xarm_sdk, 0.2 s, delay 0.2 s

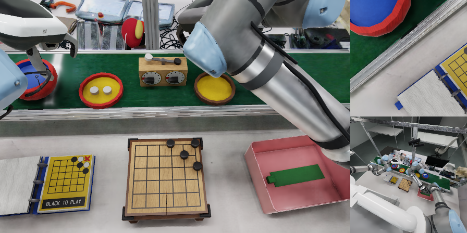R 704 -129 161, -15 28 -95, 88 47 0, 25, tips -36 110 199, -34 151 201, -24 122 123, -45 121 109, -64 116 91. L 631 225 190, -11 -24 -96, 90 -43 0, 76, tips 37 86 203, 32 175 204, 26 121 120, 47 120 105, 66 113 87. Camera 194 -24 623, 52 -8 -85, -7 -100 5
right.set_servo_cartesian([703.7, -129.4, 160.8, -179.7, -18.4, 118.0])
right.set_gripper_position(221)
right.move_thumb(-35.9, 109.9, 199.3)
right.move_index(-33.9, 150.5, 200.9)
right.move_middle(-24.3, 121.7, 123.2)
right.move_ring(-45.5, 121.2, 108.8)
right.move_little(-64.0, 115.6, 91.0)
left.set_servo_cartesian([630.9, 225.3, 190.0, 179.9, 15.3, 64.4])
left.set_gripper_position(665)
left.move_thumb(37.1, 85.7, 203.1)
left.move_index(31.6, 175.5, 203.7)
left.move_middle(26.2, 121.1, 119.6)
left.move_ring(47.3, 119.7, 104.9)
left.move_little(65.8, 113.2, 87.3)

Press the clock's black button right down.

right.set_servo_cartesian([645.1, -204.1, 199.4, -180.0, -15.8, 115.2])
right.set_gripper_position(694)
right.move_thumb(-33.3, 93.4, 206.4)
right.move_index(-30.6, 168.3, 206.9)
right.move_middle(-24.2, 121.8, 123.1)
left.set_servo_cartesian([630.9, 225.4, 190.0, 179.9, 15.3, 64.3])
left.set_gripper_position(735)
left.move_thumb(37.2, 86.0, 203.0)
left.move_index(31.7, 175.1, 203.6)
left.move_ring(47.3, 119.6, 105.0)
left.move_little(65.7, 113.3, 87.2)
